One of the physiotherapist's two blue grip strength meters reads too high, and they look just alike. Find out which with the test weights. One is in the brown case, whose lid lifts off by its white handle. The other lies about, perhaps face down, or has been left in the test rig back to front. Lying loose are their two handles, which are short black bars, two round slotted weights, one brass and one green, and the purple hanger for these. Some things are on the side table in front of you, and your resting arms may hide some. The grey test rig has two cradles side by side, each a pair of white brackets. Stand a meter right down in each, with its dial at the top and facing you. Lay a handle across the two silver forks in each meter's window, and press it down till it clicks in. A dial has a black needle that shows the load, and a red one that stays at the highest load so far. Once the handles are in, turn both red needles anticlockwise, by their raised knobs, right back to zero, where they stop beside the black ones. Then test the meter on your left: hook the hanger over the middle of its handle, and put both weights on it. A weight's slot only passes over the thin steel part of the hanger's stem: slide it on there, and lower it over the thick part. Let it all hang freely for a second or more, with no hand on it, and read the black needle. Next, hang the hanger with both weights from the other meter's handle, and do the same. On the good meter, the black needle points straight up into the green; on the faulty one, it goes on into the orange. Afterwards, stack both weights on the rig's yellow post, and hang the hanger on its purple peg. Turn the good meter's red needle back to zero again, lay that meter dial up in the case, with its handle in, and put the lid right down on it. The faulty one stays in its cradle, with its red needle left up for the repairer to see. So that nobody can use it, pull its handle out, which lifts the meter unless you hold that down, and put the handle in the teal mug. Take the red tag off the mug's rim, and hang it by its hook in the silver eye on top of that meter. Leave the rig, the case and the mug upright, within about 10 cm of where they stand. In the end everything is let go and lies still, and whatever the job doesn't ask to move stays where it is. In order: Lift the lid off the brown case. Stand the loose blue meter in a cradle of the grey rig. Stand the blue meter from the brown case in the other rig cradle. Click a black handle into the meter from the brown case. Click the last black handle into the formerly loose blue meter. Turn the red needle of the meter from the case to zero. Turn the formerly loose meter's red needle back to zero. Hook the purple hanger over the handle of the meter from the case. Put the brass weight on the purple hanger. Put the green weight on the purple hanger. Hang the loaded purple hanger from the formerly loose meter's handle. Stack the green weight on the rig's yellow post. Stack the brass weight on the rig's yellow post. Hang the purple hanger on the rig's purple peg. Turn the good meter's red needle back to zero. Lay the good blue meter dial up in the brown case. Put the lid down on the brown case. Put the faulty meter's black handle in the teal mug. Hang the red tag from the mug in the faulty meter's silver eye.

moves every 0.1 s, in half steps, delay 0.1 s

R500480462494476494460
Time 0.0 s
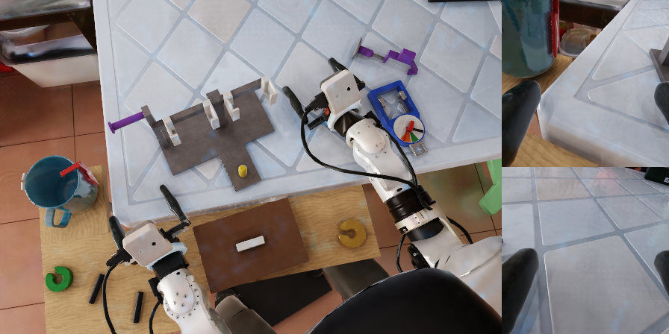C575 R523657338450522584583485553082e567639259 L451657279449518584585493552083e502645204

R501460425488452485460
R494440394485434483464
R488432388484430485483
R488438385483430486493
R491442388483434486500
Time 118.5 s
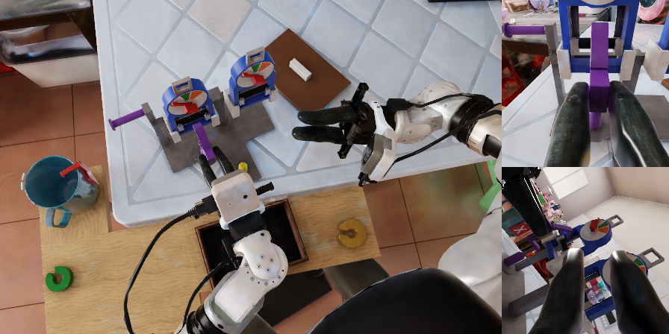C575 R513622301405473487519412544017e581610286 L482634294456511589590502544012e476639220

L479504537
L484506525
L491506513
L495502508
L497514505
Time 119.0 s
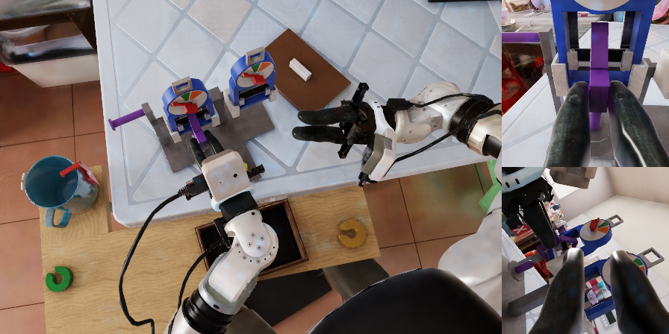C575 R513622301405473487519412544017e581610286 L479634300455512589589503545012e475638223

L498524503
L499522502
L503514499
L503506499
L503506499
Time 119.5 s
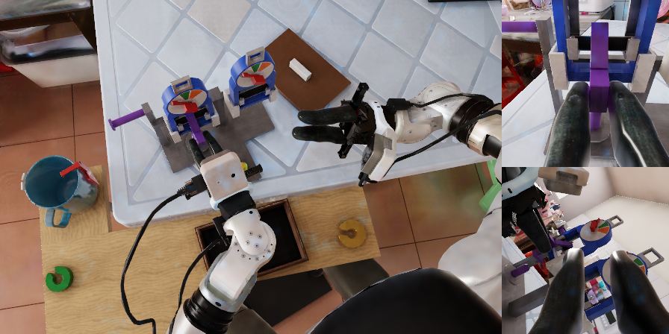C575 R513622301405473487519412544017e581610286 L478637301455511588589502545012e476639223

L503506499
L503504499
L501504498
hold
hold
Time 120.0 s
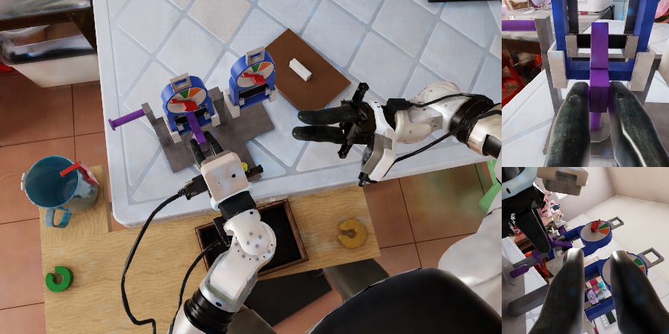C575 R513622301405473487519412544017e581610286 L478637301455511589589502545012e476639223

hold
hold
hold
hold
R528532475475500484540 L500500500501500498514
R556564450450502466540 L500500500500500500510
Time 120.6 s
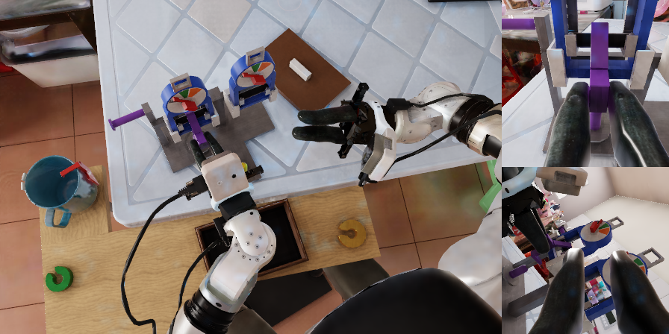C575 R514623301404474487518412545024e581609286 L478637301455512589589502545013e476639222

R572584432432504454529 L509498482500500500508
R570584428429504455510 L518494464
R573590426427506454500 L526492452
R575592422426506453500 L528486452
R579594420425504450500 L518488469
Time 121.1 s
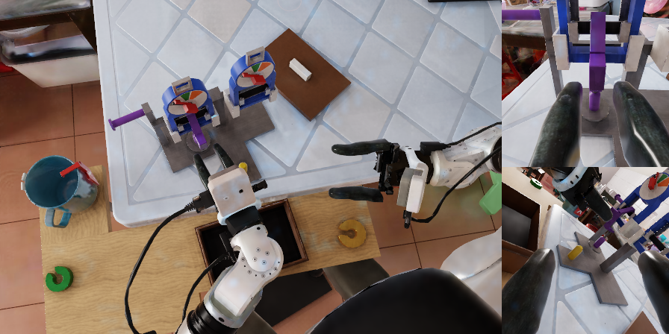C575 R529640287400503496495439579058e590604280 L481638295456513589590502544021e476639219

R582596419423504449500 L509490487
R588598418425506447500 L501494498
R589598417423506446500
R562566440448504462500
R539534465473502478500e506508490
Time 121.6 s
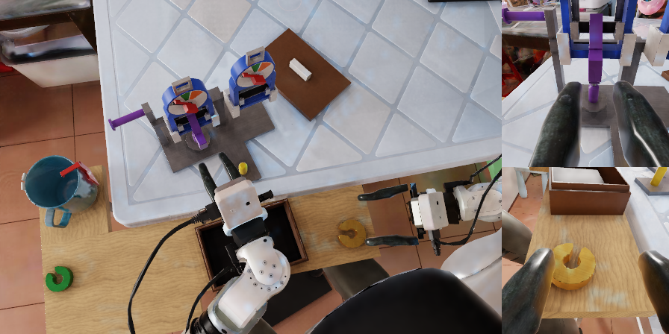C575 R544659273407534489485490598058e591605278 L483637292456513589590502544021e476640217

R522512476489500491500
R514508485493500496500
R509506487493498496500
R510506485493498496500
R510504485495498497500
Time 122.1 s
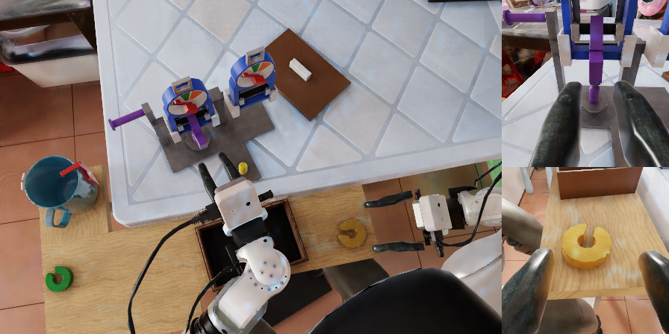C575 R547662271408538488486497599058e591606277 L483636292456512589590502544021e476640217

R506502490
R504502493
R503502495
hold
hold
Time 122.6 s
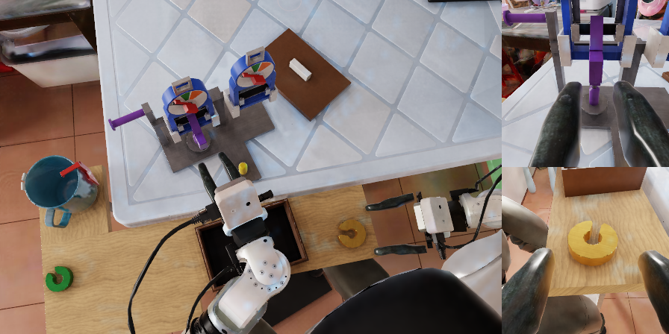C575 R548662270409538487486498599058e591606277 L483636292456512589590502544021e476640217

hold
hold
hold
hold
hold
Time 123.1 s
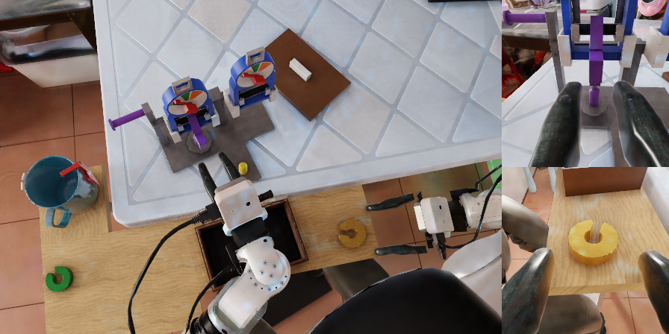C575 R548662270409538487485498599058e591606277 L483636292456512589590502544021e476640217

hold
hold
hold
hold
hold
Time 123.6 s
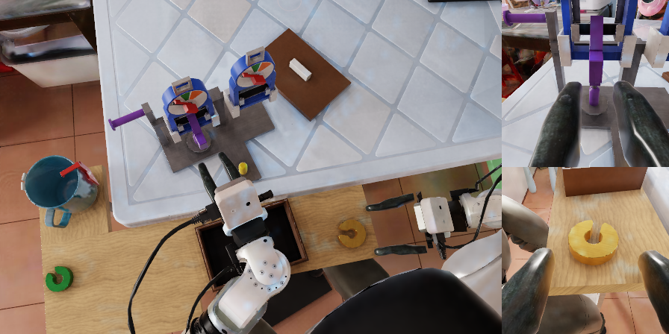C575 R548662270409538487485498599058e591606277 L483636292456512589590502544021e476640217

hold
hold
hold
hold
hold
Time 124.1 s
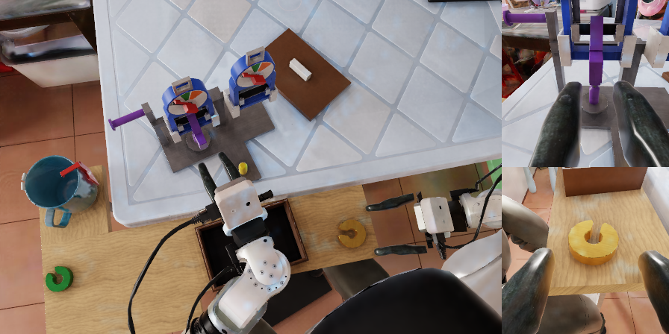C575 R548662270409538487485498599058e591606277 L483636292456512589590502544021e476640217

hold
hold
hold
hold
hold
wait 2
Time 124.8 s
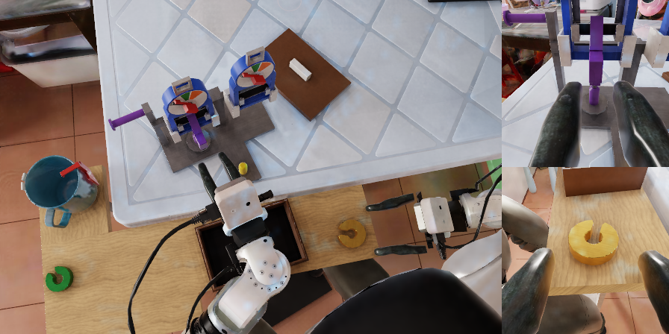C575 R548662270409538487485498599058e591606277 L483636292456512589590502544021e476640217

hold
hold
hold
hold
hold
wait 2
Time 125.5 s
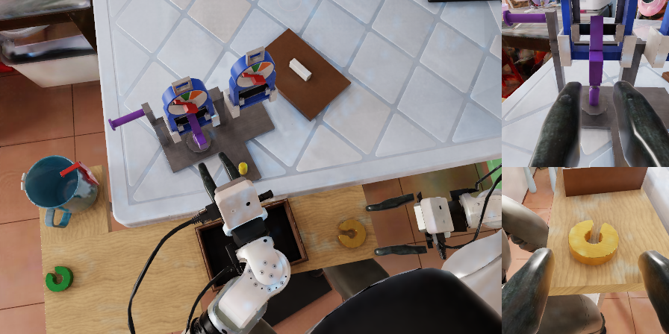C575 R548662270409538487485498599058e591606277 L483636292456512589590502544021e476640217

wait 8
R486510496498504499500
R471522493497506501500
R462526492497506501500
R460522496
R466514502
R472510503
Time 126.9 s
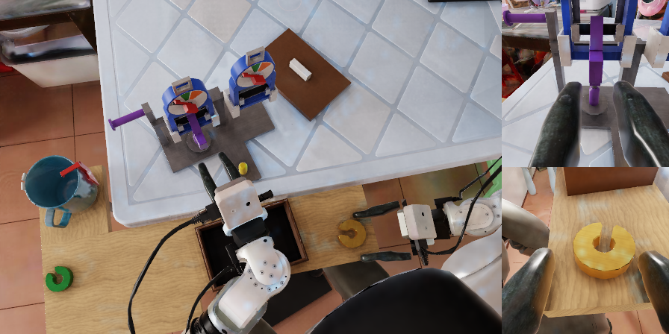C575 R542666268408538488487501599058e590609277 L483636292456512589590502544021e476640217

R482506503
R488504504
R492504505501502498460
R495504504501500498460
R496502500501500498460
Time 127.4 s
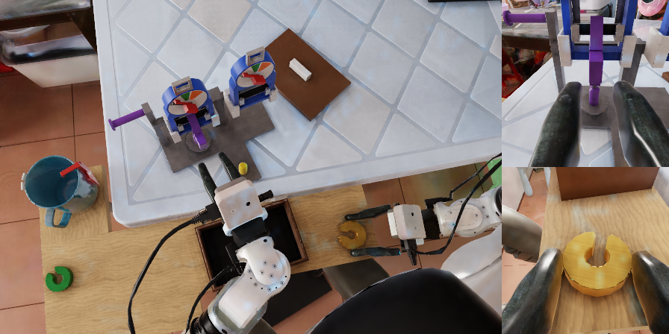C575 R539667268408538489488500599046e590610277 L483636292456512589590502544021e476640217

R497502501501500498460
R497502501501500498460
R499482502
R499460502
R499454502
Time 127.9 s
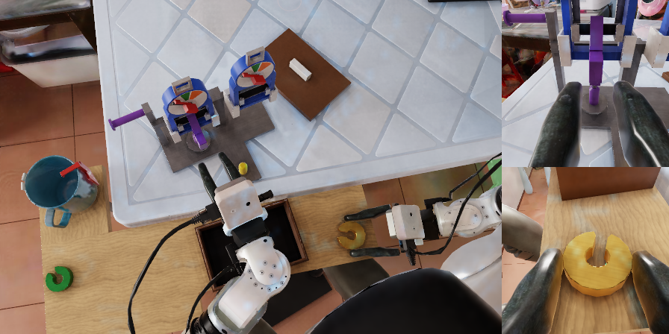C575 R540666268409540489488500599046e590609278 L483636292456512589590502544021e476640217

R490458496497500508490
R492474495498500506490
R495482497
R496488500
R496490500
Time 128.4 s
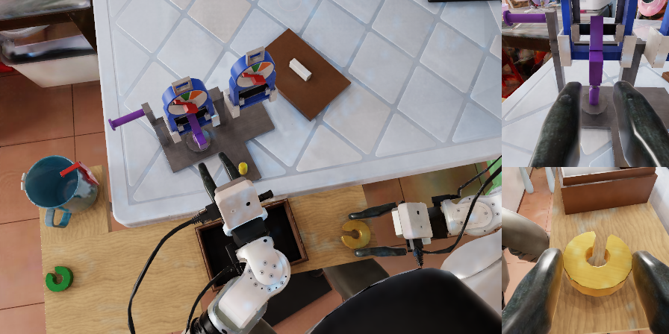C575 R540661268409540489488500599046e591603278 L483636292456512589590502544021e476640217

R496490502
R496490502
R497492501
R497494498
R498496499
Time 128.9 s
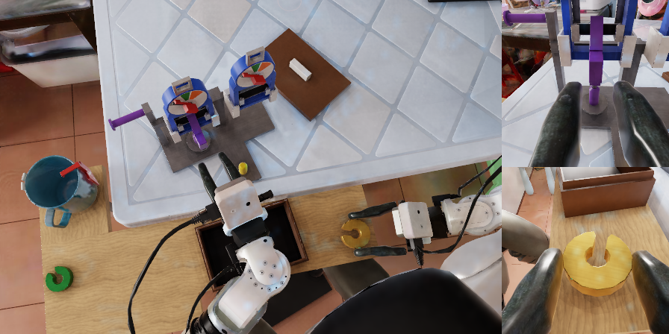C575 R539660268409539489488500599046e591603278 L483636292456512589590502544021e476640217

hold
hold
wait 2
R459486519499520502490 L475492487503496499500
R421470538499538502490 L448482474503492499500
R391458552499552502490 L427472465507488497500
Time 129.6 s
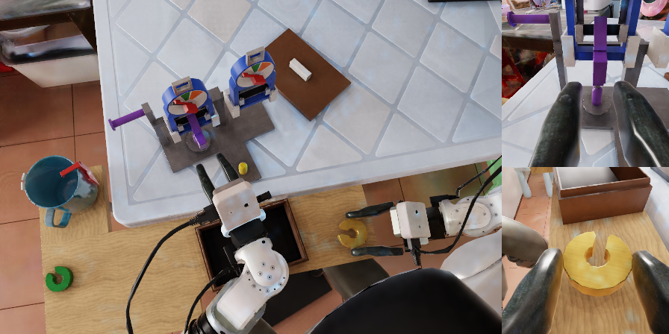C575 R536659269408538494493500600046e590603279 L481636291454511588589503546021e475639215

R387458551497556501490 L421468464508488495500
R386460548497556501490 L411464457505492496500
R384462547496556502490 L400460453504494498500
R388470550497554501490 L392454450505496496500
R391480552500554500490 L389452451506496494500
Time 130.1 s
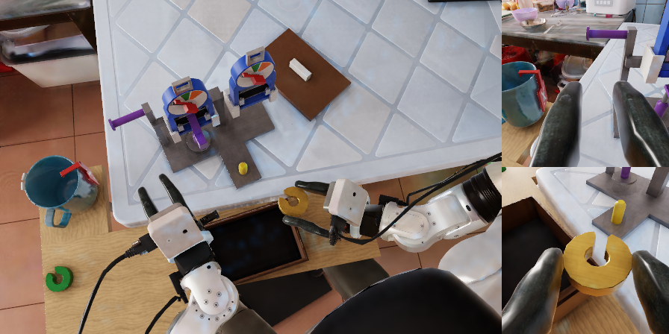C575 R511650281413537532535501594046e584608283 L461630281448511585586503552021e465630202

R395486554501554498490 L385446450508496495500
R394488556503556499490 L380440450511496498500
R398492568504560498490e368570480 L418450469510496499500e489422462
R394490565503558499490e363556462 L454456490513496501500e492458490
R437488555503542499490 L483472504511498502500
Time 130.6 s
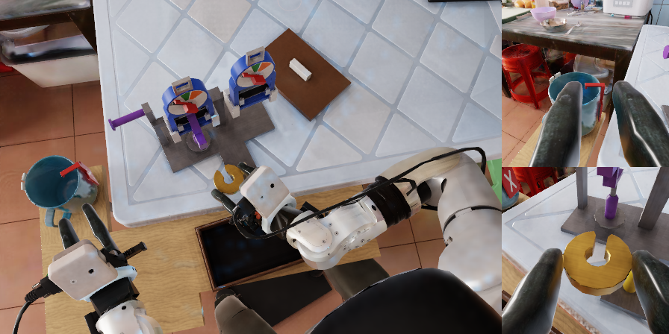C575 R486649289431537562568503573046e560626284 L441624270447512584585501553021e460611188

R474486540506522499490 L488490500
R498488522504508500490 L489498498
R491484506 L489498498
R490482505 L492496497
R489482502501500506490 L496494500
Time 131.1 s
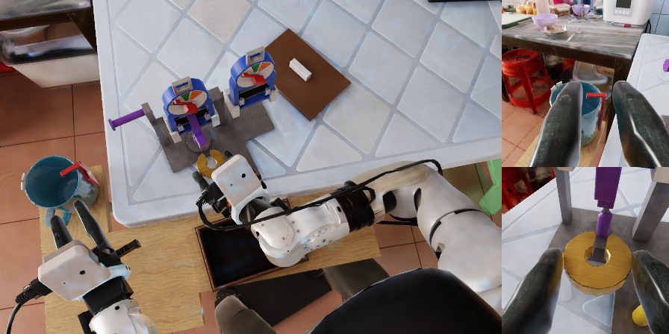C575 R482649294442538572578500563046e551630281 L439622271447509584585499553021e460610188

R490486501 L498496499
R493490500
R496492500
R498496499
hold
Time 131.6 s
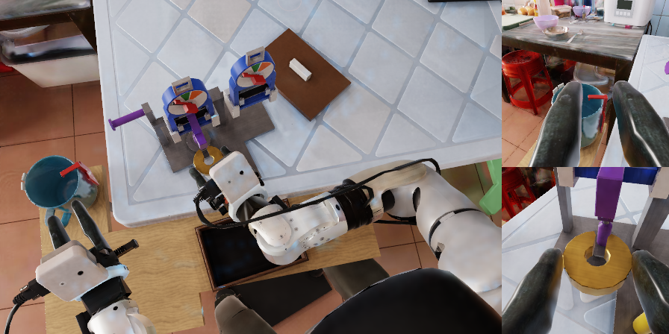C575 R481647295441537572578501563046e550629281 L439621271447509584584499554021e460610188

hold
R496498507503500502490
R494498513506502506490
R493498522509502508490
R494498525509502508490
R491500530507502504490
R486500536
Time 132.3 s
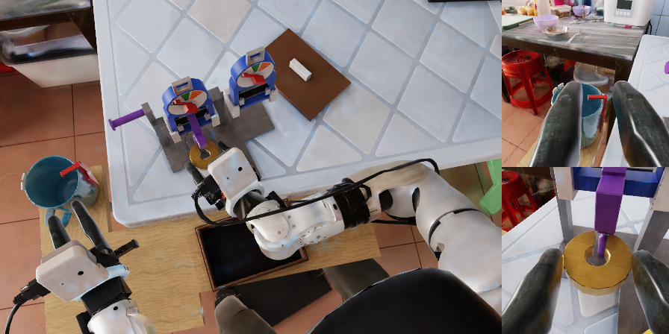C575 R479647298440532573578502563046e550629281 L439621271447509584584499554021e460610188

R486498541
R485500538e494498501
R490502531e496500500
R492502528
R495502518
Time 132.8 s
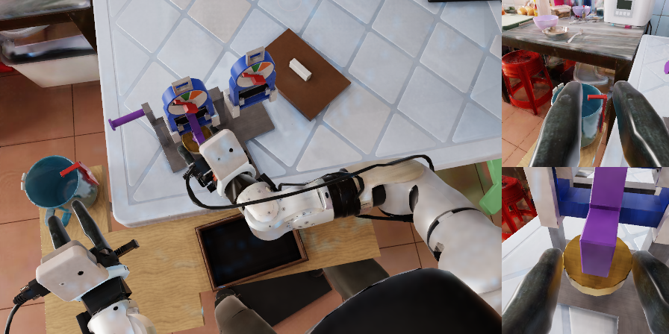C575 R476647304440530574578502563046e548628282 L439621271447509584584499553021e460610188

R499500513
R497512508
R497526505
R498538506
R501546506
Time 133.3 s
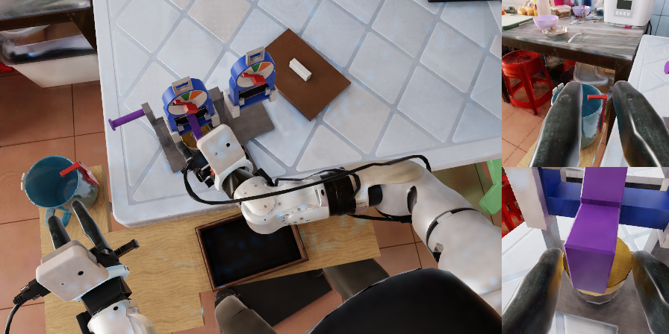C575 R475649306440531574578502562046e548629281 L439621271447509584584499553021e460610188

R502540504
R502530504
R502518501
R502512501
R502508501
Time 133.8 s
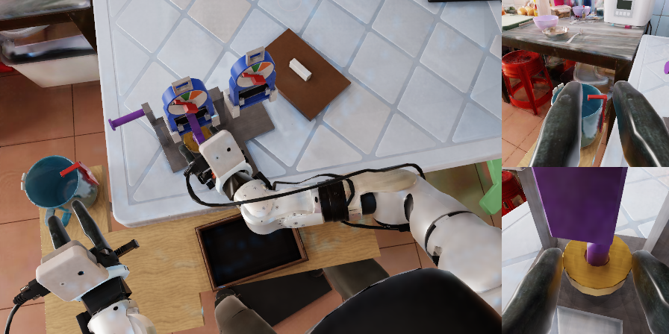C575 R475656307441531575579502562046e547631279 L439621271447509584584499553021e460610188

R501506498
R501504498
R501504498
R503504499
R503504499
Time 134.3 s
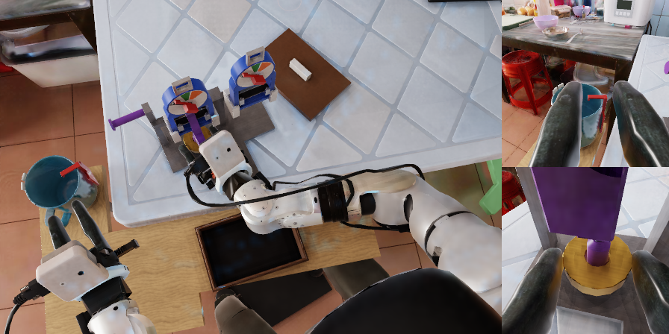C575 R475656307441530575579502562046e547631279 L439621271447509584584499553021e460610188

R501504498
R501504498
R503504499
R503504499
R501504498
R501504498
R501504498
R501504498498500499514 L489526484489500491532
R501504498498500499514 L481552467479500482532
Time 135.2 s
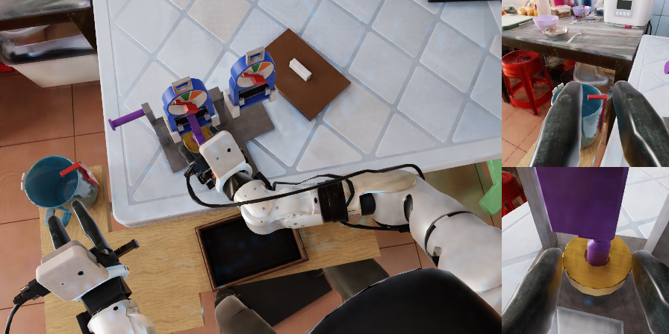C575 R475656307440530575578502562047e547631279 L439622270447510584585500553028e460609187

R519496477498500499512 L472568451474498474519
R536486454 L469564452478496474500
R541478436 L463568446487496483500
R542474441 L459580438492498490500
R522474462 L455596429494498494500
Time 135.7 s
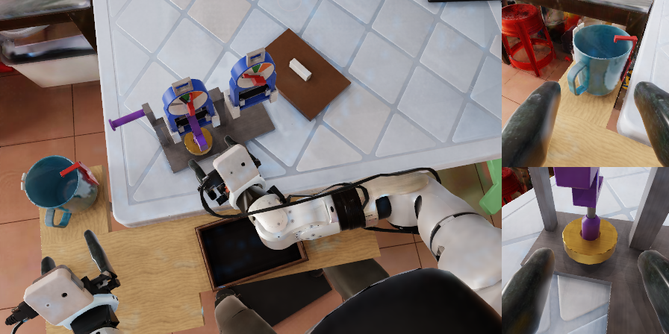C575 R482655300441532575579501561059e552632278 L434638259450533580584496554053e462604182

R507484478 L458606424493500496500
R500490496 L459616419492500495500
R497492501 L462614419490500496500
R499492502 L477582443490500496500
R499492502 L491546466492500497500
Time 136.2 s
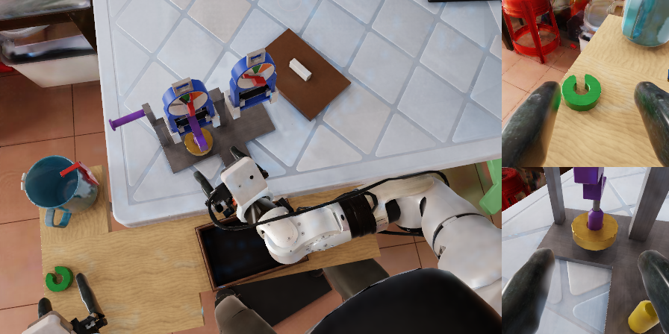C575 R483653296440531574578502563059e554632278 L425659244450536579583494555053e468614179

R499492502 L502516489
R499494502 L502510494
R499496502 L503508495
R499496502 L503508495
L502506497
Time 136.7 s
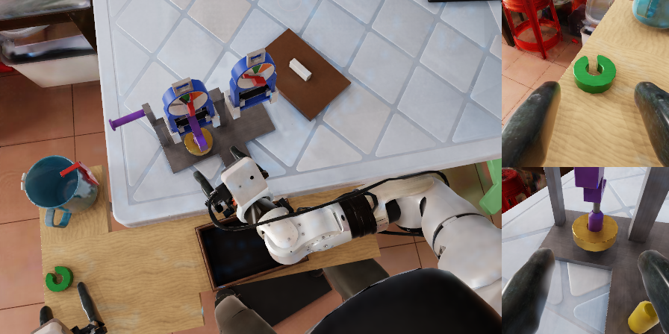C575 R483652296440531574578502563059e554632278 L424662242451537578584495555053e469616179

L502504497
L499502497
hold
hold
hold
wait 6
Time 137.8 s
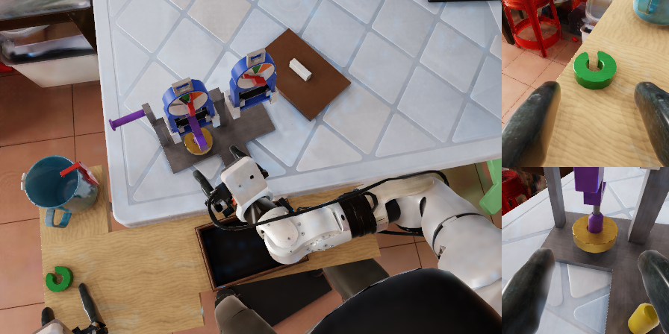C575 R483652296440530574578502562059e554632278 L424662242451538578583495555053e469617180

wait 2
L490510512498506503500
L479520525495512508500
L476530530493510507500
L481532526492506502500
L490528520494502498500
L493522515
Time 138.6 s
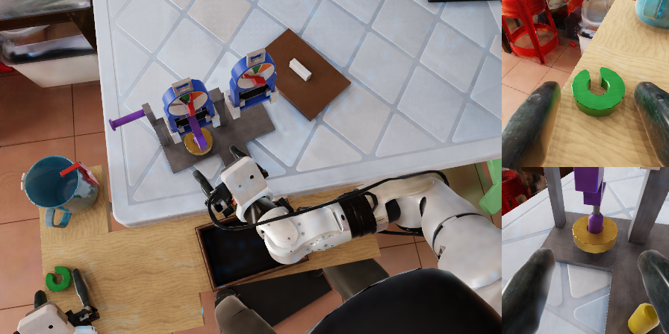C575 R483652296440530574578502562059e554632278 L420665248453537580586499551053e467621185

L497514508
L500510504
L502506504498502499460
L502502504500502500460
L502502504500502500460
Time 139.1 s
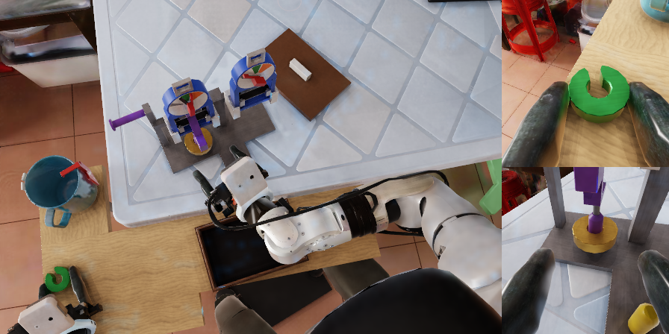C575 R483652296440530574578502562059e554632278 L419667249453538580586499551040e466623187

L502502504500502500460
L503502502500500500460
L503480502
L503458502
L501452503
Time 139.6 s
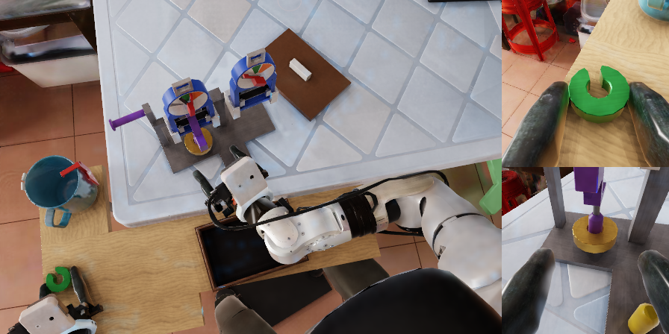C575 R483652296440530574578502562059e554632278 L420667249454540580587499550041e466622187

L496454510
L494468510506500502490
L494478506
L492484505
L495486504
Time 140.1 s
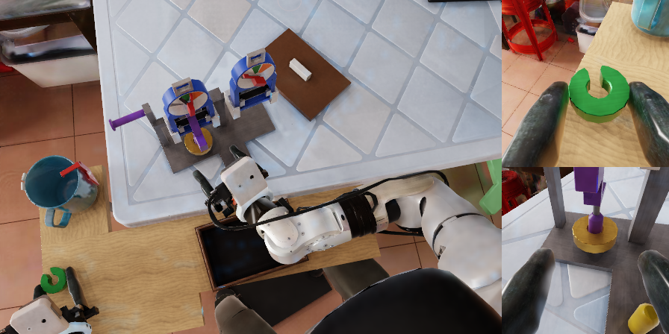C575 R483652296440530574578502562059e554632278 L420662249455540580587499550041e465617184

L495488504
L495486504
L495490504
L496492502
L499496502
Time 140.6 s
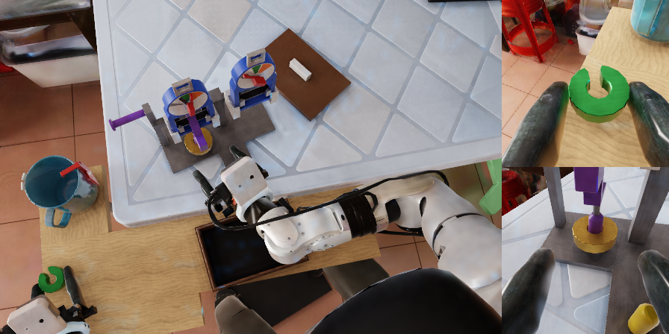C575 R483652296440530574578502562059e554632278 L419660249455539580587499550041e465617184

hold
hold
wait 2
R538488515498506499500 L537492528501512503490
R575476531497512498500 L576486556504526505490
R603468539495516497500 L607482578504536505490
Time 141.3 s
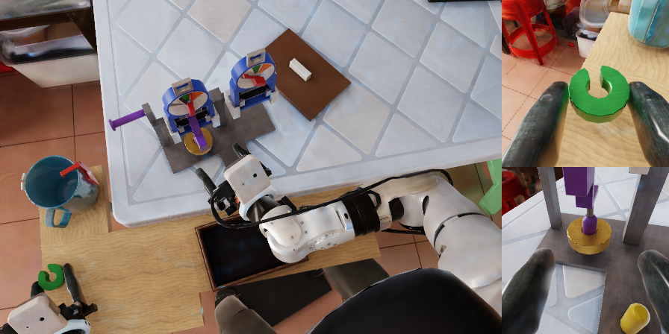C575 R487651298442530575579501561059e557631279 L422659252456537582588499548041e465617185

R600464533493514500500 L613486579504536505490
R603464535494514498500e591462499 L611484578502526504490
R602462537493516500500e591454491 L610488573499518502490
R599460535493514500500 L613488572497512501490
R600456540494516501500 L613492572497510501490
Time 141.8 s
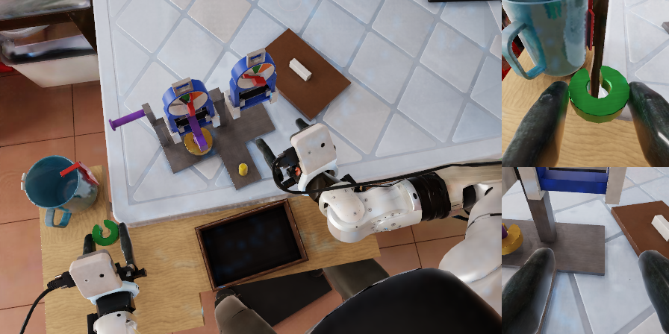C575 R511644307454535581587500550059e577621280 L443653269471533590595501530041e464620188

R597458538493516503500 L612492569496508500490
R600460540493516503500 L611492568496508500490
R559472526497510505500 L612494566494508501490
R521484511498506506500 L612494566496508502490
R498494503498502506500 L612492566496508502490
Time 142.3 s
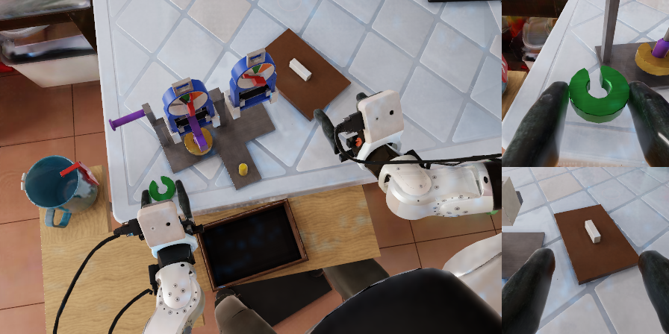C575 R531637315463538584591500541059e591603278 L465649286474532591596500527041e465630201

R505500503 L610492565495508504490
R505500503 L576496541495508504490
R505500503 L541508514495506504490
R506502502 L512506500497502505490
R504502500 L512498503
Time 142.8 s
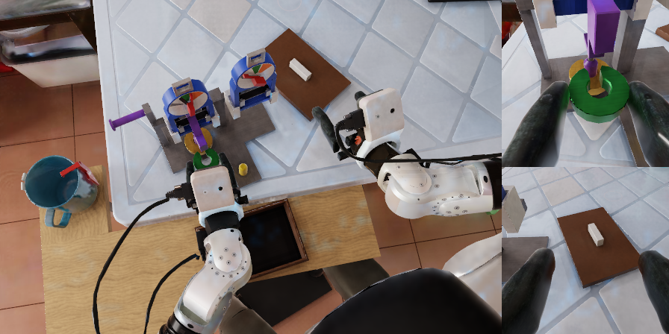C575 R530636315462538584592502540059e591603279 L480648295476534591597501525041e471637215

L514496504
L517496504
L512496503
L508496503
L503496502
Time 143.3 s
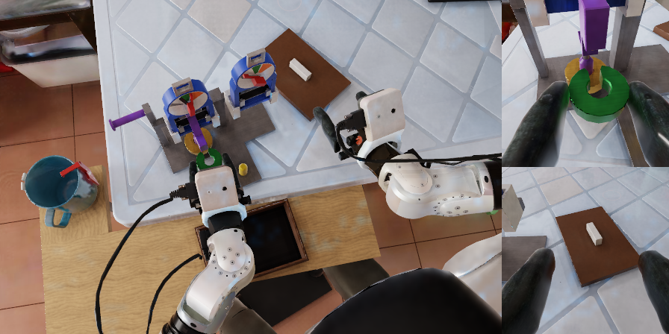C575 R531637315462538584592502540059e591603278 L481648296477534591597502524041e471637215

L502498501
L503498499
hold
hold
hold
hold
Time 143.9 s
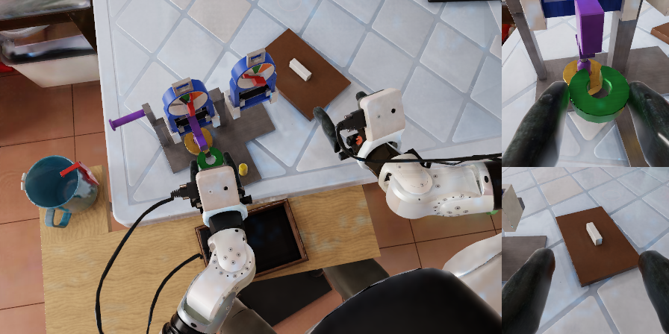C575 R531637315463538584592502540059e591603278 L481647296477533592597502523041e471637215

L495500504498500499490
L492500509
L490500512498500496490
L486502515
L482502524
L479502534
L476500534
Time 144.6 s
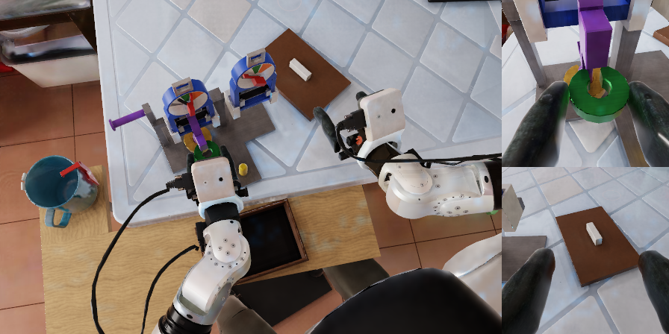C575 R531637315463538584592502540059e591603278 L480647299478534591597502523041e471636218

L477500533
L481502526
L483500523
L486500515
L489498510
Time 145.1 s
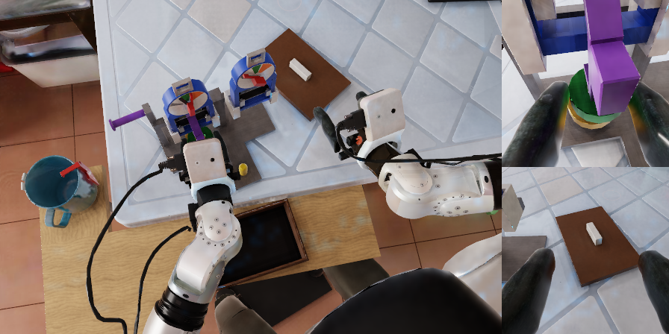C575 R531637315463538584592502540059e591603278 L477648305478535591597502523041e470635222

L491510506
L492522505
L493528503
L496530502
L497520501
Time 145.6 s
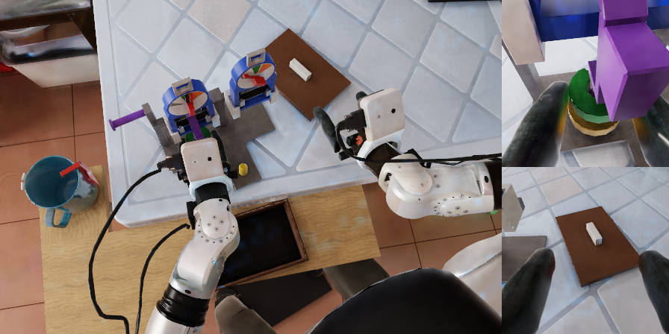C575 R531637315463538584592502540059e591603278 L476651306478535591597501523041e471636223

L497512501
L497504501
L497502501
hold
hold
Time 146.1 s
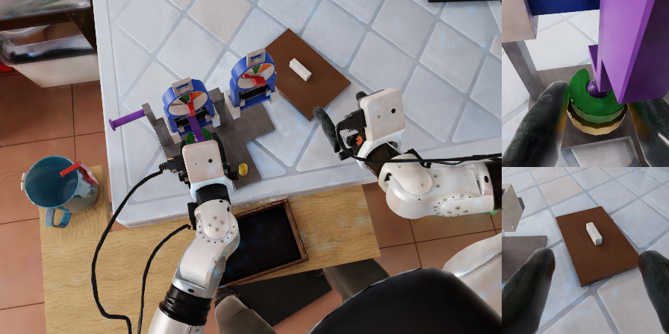C575 R531637315463538584592502540059e591603278 L476653306477535591597501524041e472636222

hold
hold
L497500501498500499514
L497500501498500499514
L497500501498500499512
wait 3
